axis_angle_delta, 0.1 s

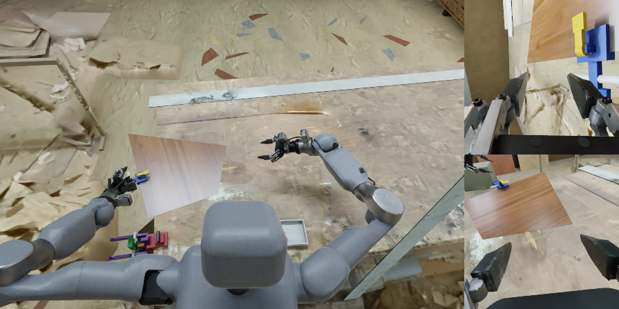R 607 -126 153, 19 88 -43, 98 -21 0, 87. L 497 498 108, 88 2 -48, -48 -8 -87, 50. Camera -113 31 1141, 57 -2 -82, 0 -100 2

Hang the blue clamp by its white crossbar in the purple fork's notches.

right position: 0.1 0.0 0.4; rotation: 0.58 -0.73 -0.36 0.6; gripper: 8.6
left position: -2.4 2.2 -0.3; rotation: 0.28 -0.92 -0.27 7.4; gripper: 5.1
